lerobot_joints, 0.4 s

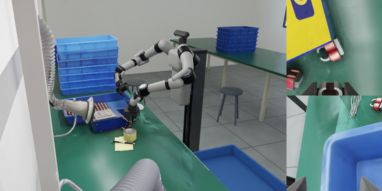R joints -37 55 -44 -102 37 29 -77, 388 -83 142, -35 78 -51, 86 6 -51, 41. L joints -44 56 -58 -104 -12 21 -60, 453 196 62, 8 -17 -98, -98 16 -11, 20. Camera 890 1714 818, -31 -89 -34, -94 33 0
{"right_j1.pos": -36.7, "right_j2.pos": 54.9, "right_j3.pos": -43.9, "right_j4.pos": -102.0, "right_j5.pos": 36.6, "right_j6.pos": 28.7, "right_j7.pos": -76.9, "right_grip.pos": 46, "left_j1.pos": -43.6, "left_j2.pos": 55.9, "left_j3.pos": -57.6, "left_j4.pos": -104.3, "left_j5.pos": -11.8, "left_j6.pos": 21.5, "left_j7.pos": -59.7, "left_grip.pos": 22}

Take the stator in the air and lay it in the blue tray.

{"right_j1.pos": -27.8, "right_j2.pos": 38.4, "right_j3.pos": -37.0, "right_j4.pos": -85.3, "right_j5.pos": 47.6, "right_j6.pos": 26.1, "right_j7.pos": -86.3, "right_grip.pos": 46, "left_j1.pos": -35.7, "left_j2.pos": 68.4, "left_j3.pos": -53.0, "left_j4.pos": -111.9, "left_j5.pos": -1.1, "left_j6.pos": -5.0, "left_j7.pos": -41.8, "left_grip.pos": 11}
